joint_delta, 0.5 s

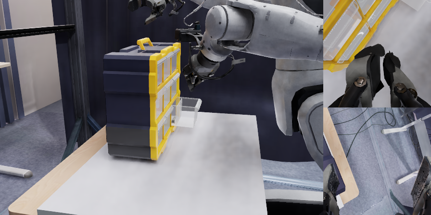R joints -46 -47 63 -107 -61 -39 44, 542 -141 412, 65 58 -50, 74 -33 58, 91. L joints 110 -71 -87 -131 68 -39 -56, 296 131 226, 45 -56 -70, -80 -60 -3, 0. Camera 162 1036 429, 23 -93 -29, -97 -24 0

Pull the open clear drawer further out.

R519461360361424497542499 L330392751651626540458500
